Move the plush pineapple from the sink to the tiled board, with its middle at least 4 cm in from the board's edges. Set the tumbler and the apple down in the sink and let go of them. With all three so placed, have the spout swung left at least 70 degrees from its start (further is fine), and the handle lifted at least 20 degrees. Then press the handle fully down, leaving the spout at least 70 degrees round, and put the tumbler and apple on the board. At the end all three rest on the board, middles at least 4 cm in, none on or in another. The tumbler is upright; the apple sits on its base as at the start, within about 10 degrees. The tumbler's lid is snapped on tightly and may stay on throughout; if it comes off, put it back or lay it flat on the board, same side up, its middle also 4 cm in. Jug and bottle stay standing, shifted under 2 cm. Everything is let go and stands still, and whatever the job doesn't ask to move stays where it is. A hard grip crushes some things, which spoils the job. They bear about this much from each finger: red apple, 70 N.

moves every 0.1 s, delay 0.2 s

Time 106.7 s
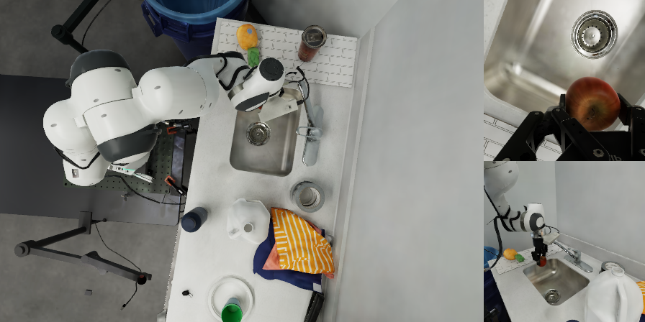C586 R522771326500600500407500464062e440633286

R503502501
R503502501
R503502501
R503502501
R503502501
R503502501
R505499507500504500490
R507496514500508500490
R510493523500514499490
R510491530499519500490
R512491538499523500490
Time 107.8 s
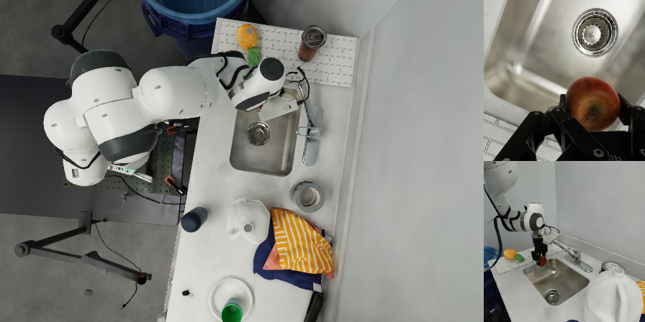C586 R523771328500600501406500467062e440633286

R514491542499526500490
R516494544498528500490
R518498545498530501490
R519501545498530501490
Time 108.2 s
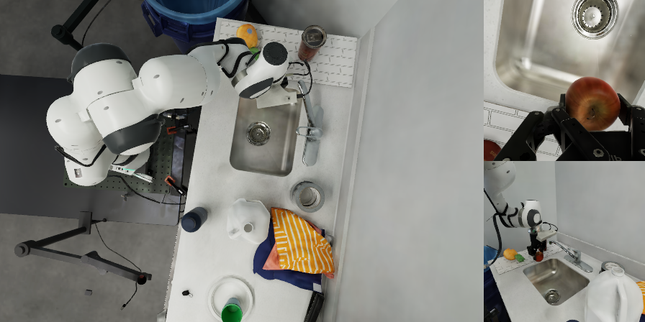C586 R525768338500600502401500487062e441634290

R520503546499531501490
R521504546499531500490
R521504545498531500490
R521504545498530500490
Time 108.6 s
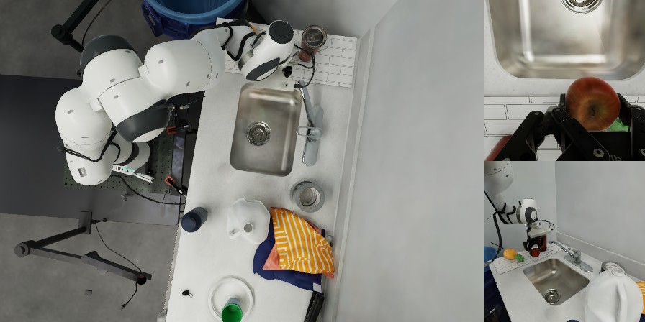C586 R529767352500600502401499516062e444639297

R521504545498530500490
R520509540498527500490
R519513535498524500490
R515512523498517500490
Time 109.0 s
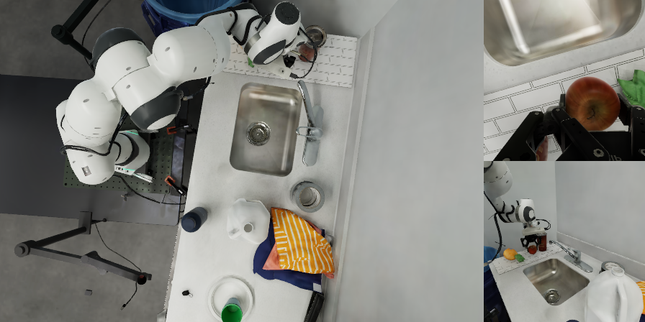C586 R533767366500600502410499543062e447645304

R513515516498513500490
R511516511498511500490
R510514508498510499490
R508513506497507499490
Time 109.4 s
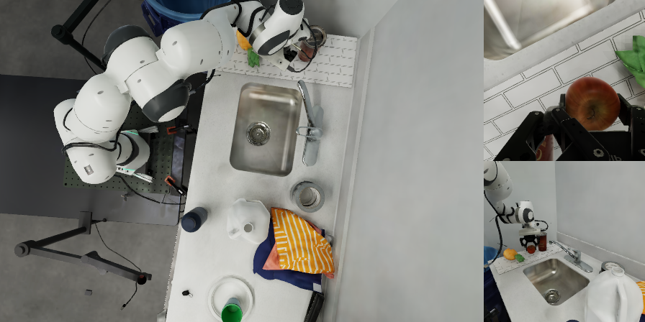C586 R536771374499600502417498556062e450651309

R506512505497505499490
R505511503498504499490
R505510502498504499490
R505507501498504499490
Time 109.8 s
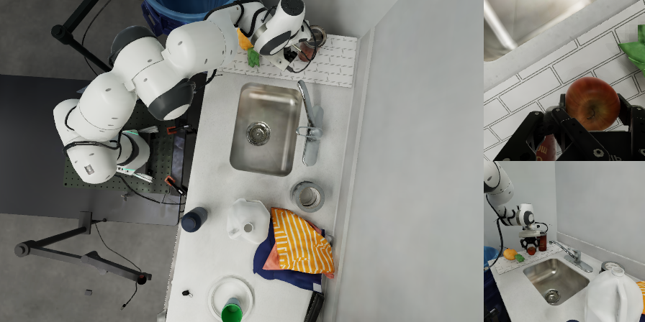C586 R536775375499600502420498560062e451655311

R505507501498504498490
R505507501498503498490
R505507502498503498490
R506505502498503498490
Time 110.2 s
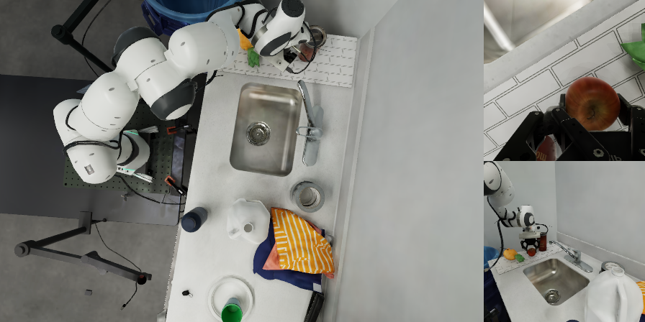C586 R536777375498600501420498560062e452657312

R506503502498503498490
R506502502498503498490
R505501501498503498490
R505501501498503498490
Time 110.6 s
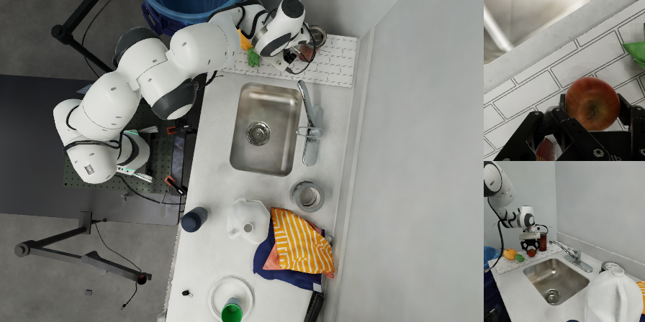C586 R536779375498600501420497560062e452658312

R504501501499502498490
R503501500
R502501499
R502500499
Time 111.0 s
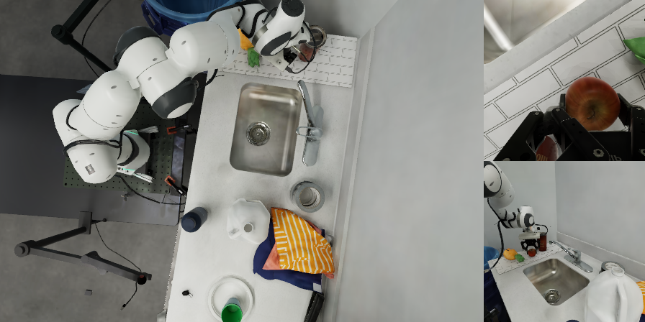C586 R537779376499600500422499562062e452658313

R502500499
hold
hold
hold
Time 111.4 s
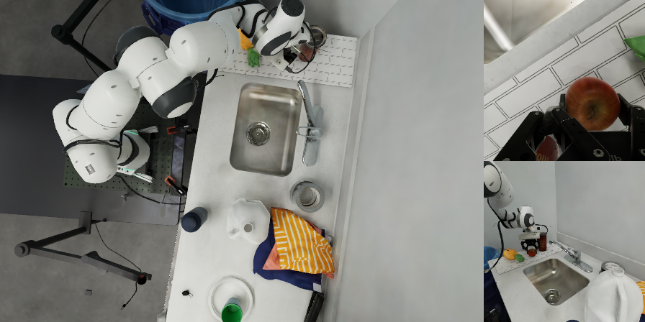C586 R538779376499600500422499563062e452658313

R500500499499499500525
R500500499499500500525
R499500499500500500525
R499500500500500500518
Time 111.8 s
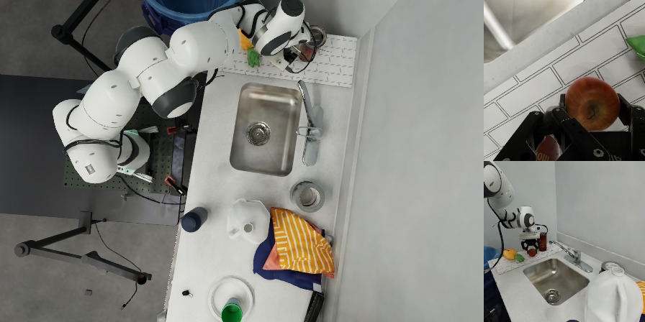C586 R538779376500600500422500562066e452658313

R499501500500500500508
R499501500
R498501500
R498501500
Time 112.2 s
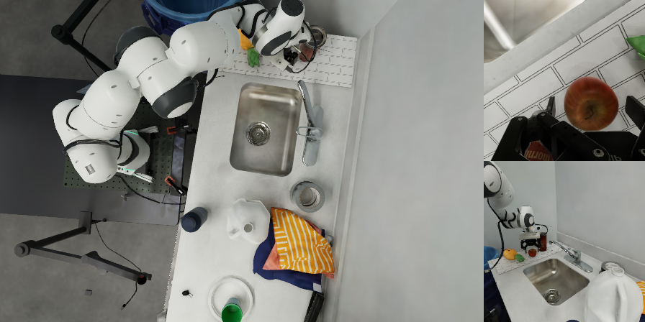C586 R538779376500600500422500562087e452658313

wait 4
R499493500
R499486500
R499476499
R499467499
R498457497
R496450496
R494447495
R493447494
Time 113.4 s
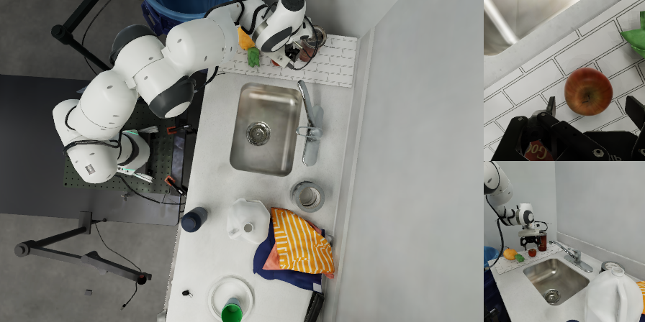C586 R539772377502600501422501562087e451655313

R493448494
R493448494499500503500
R493462495500500503500
R493476496500500503500
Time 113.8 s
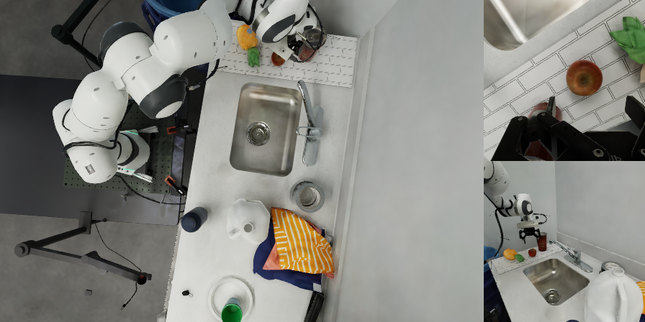C586 R539758377503600500422502562087e447650311

R494488496500500503500
R494495497500500503500
R494496497500500503500
R494496497500500503500
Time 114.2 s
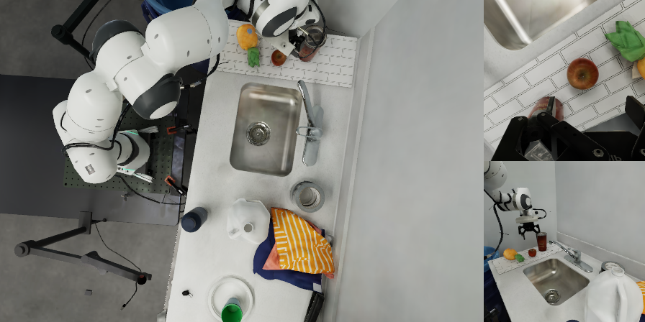C586 R539751376503600500422502562087e445646310

R495496498
R497495499
R498495500
R498496501
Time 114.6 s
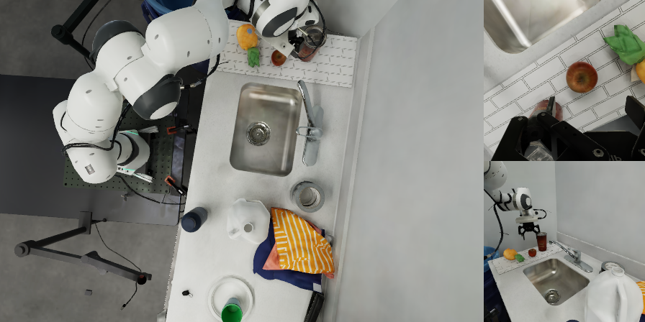C586 R538751376501600499422502562087e446646309

R499498502
hold
hold
hold
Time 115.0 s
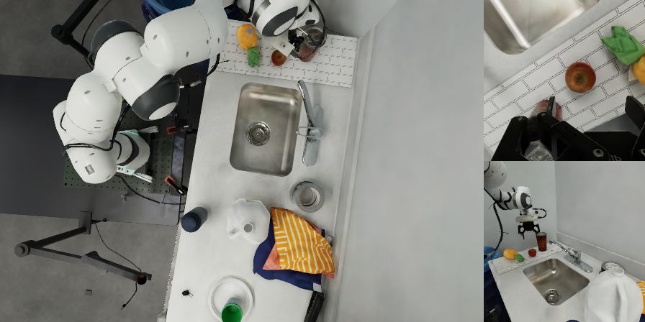C586 R538750376500600499422501563087e445646309

hold
hold
hold
hold
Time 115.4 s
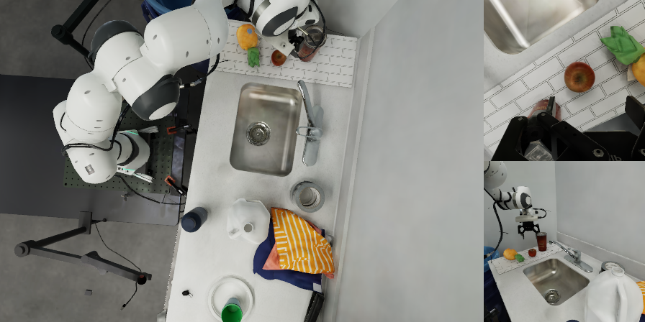C586 R538750376500600500422500562087e445646309

hold
hold
hold
hold
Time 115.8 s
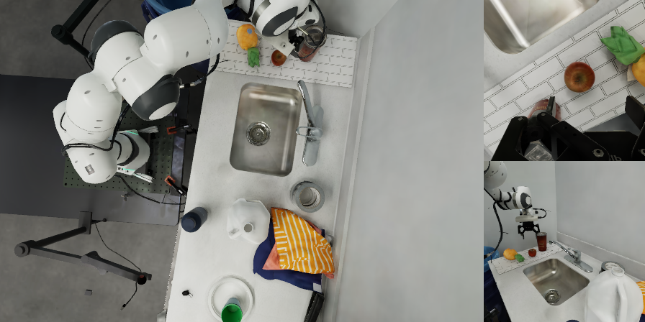C586 R538750376500600500422500562087e445646309

hold
hold
hold
hold
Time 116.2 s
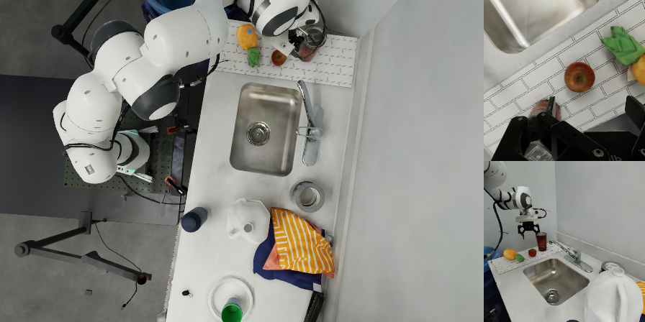C586 R538750376500600500422500562087e445646309

done
